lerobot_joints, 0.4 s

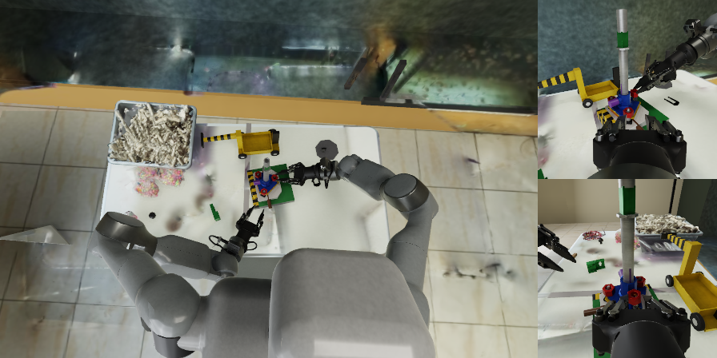R joints 7 68 -107 48 82 35 -43, 503 16 112, -1 87 -50, 100 1 0, 24. L joints 14 -44 95 -107 -52 -28 -62, 360 83 145, 84 -33 -43, -37 -93 0, 37. Camera 70 47 1388, 32 0 -95, 5 -100 1
{"right_j1.pos": 7.3, "right_j2.pos": 67.7, "right_j3.pos": -107.3, "right_j4.pos": 48.3, "right_j5.pos": 82.4, "right_j6.pos": 35.2, "right_j7.pos": -43.4, "right_grip.pos": 27, "left_j1.pos": 14.1, "left_j2.pos": -44.1, "left_j3.pos": 95.1, "left_j4.pos": -107.0, "left_j5.pos": -52.2, "left_j6.pos": -27.7, "left_j7.pos": -62.3, "left_grip.pos": 41}

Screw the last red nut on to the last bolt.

{"right_j1.pos": 9.0, "right_j2.pos": 66.3, "right_j3.pos": -107.9, "right_j4.pos": 51.8, "right_j5.pos": 81.8, "right_j6.pos": 32.9, "right_j7.pos": -40.3, "right_grip.pos": 0, "left_j1.pos": 14.1, "left_j2.pos": -44.1, "left_j3.pos": 95.1, "left_j4.pos": -107.0, "left_j5.pos": -52.2, "left_j6.pos": -27.7, "left_j7.pos": -62.3, "left_grip.pos": 42}
